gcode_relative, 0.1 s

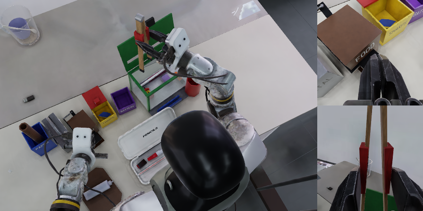R 359 -62 326, 86 50 7, 50 -87 5, 31. L 286 167 64, 66 -42 -62, -53 -85 1, 0. Camera -51 124 968, 34 -19 -92, -49 -87 0

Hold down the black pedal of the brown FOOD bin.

T1 G91 G1 X-0.2 Y-13.1 Z-0.6 A0.1 B-0.1 C-2.3 S27.5
